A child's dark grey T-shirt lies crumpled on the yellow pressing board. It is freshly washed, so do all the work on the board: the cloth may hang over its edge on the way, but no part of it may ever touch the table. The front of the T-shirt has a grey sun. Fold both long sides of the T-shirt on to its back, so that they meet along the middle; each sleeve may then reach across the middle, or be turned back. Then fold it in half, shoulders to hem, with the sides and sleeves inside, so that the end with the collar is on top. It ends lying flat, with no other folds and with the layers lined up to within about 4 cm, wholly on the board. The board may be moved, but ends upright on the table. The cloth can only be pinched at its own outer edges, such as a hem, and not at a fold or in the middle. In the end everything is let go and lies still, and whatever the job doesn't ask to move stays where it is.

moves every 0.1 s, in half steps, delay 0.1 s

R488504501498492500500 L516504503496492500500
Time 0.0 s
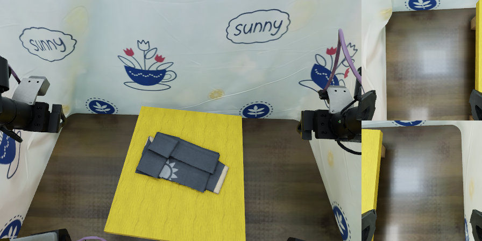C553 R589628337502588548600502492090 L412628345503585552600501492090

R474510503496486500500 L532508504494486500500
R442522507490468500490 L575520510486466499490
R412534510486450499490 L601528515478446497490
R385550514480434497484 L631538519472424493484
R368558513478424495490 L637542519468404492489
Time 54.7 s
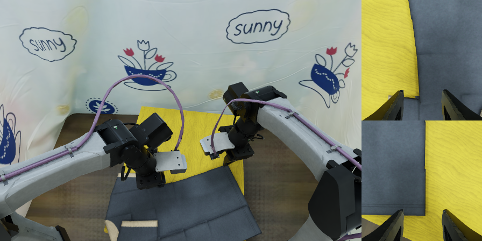C553 R531662336470595491468499595036 L486665319531595506519500402036

R502500494
R502500496
hold
hold
hold
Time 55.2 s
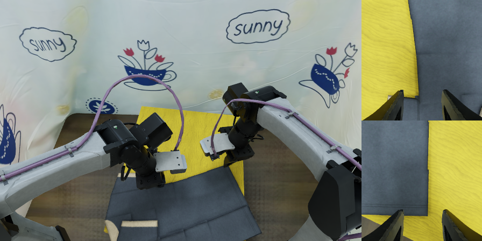C553 R531662335471595490468501595036 L486665319531595506519500402036

hold
R500512500 L500512500
R500522500 L500522500502498500500
R500546500 L500546498500496502500
R500566500 L500562498502494500500
R500568504 L504560502504494498500
R497560510 L508554506506494498500
R495544514506500504500 L513534511508496496500
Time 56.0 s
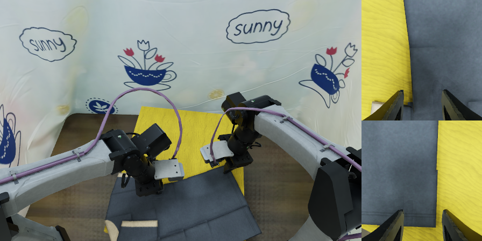C553 R532671334472595487468503595036 L484675317528596504521498402036

R495536512 L513524511506496496500
R497524510504500502490 L510516507506498498490
R498518508502500502490 L508510504504498500490
R500514504500500500494 L504508502504498500494
R500514502 L502508502
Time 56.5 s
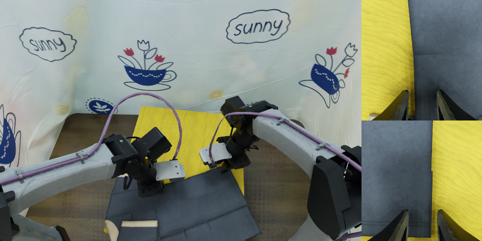C553 R531674335471595490468500595027 L485677319530595506522499402027

R500512500 L502508500
R500512502 L502508500
R502510500500502500474 L502506498502500502474
R502508500500500500474 L500506498500500502474
R502504500500500500490 L496506498498500502490
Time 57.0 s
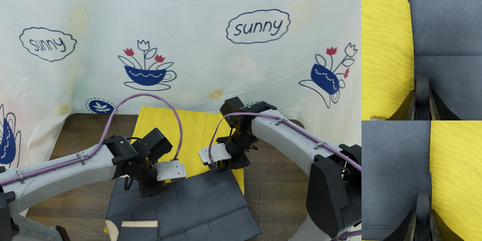C553 R531676335471595489468501595012 L486678319531595508522500403011

R500500502500500500489 L496506498498500502490
R500498500500502500490 L496506498498500502490
R500500500 L496506498
R500498500 L496506498
L496504498
L496504498
L496504498
L496504498
L496504498
L498504498
L498504498
L498504498
L498504498
L498504498
L498502498
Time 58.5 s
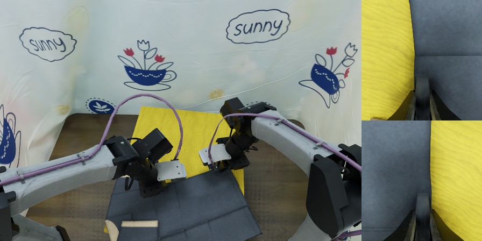C553 R531676335471595489469501595012 L486678319531595508522501403011

R502496506 L498500504
R505496514 L499498510
R510490532500504500490 L499494530498498502490
R512486547500506500490 L498490550
R519484565500510500490 L500484574
R525484569500514500490 L502480586502504502490
R533482560500518500490 L511472594502514500490
